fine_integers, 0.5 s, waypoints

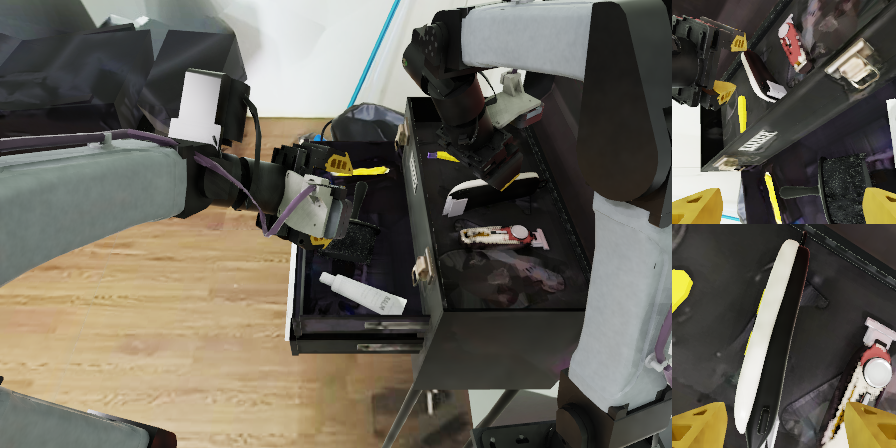R 378 -225 95, 7 -48 -87, -91 -39 15, 56. L 286 8 150, 20 -83 -52, -63 30 -71, 65. Camera -79 45 563, 62 -6 -78, -10 -100 0
37757,-22522,9483,22972,-14474,4612,5564,28618,826,14997,10291,-23911,14355,6528

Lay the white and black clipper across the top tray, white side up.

39357,-24134,8438,19724,-16845,6996,5634,28598,834,14981,10291,-23910,14352,6604
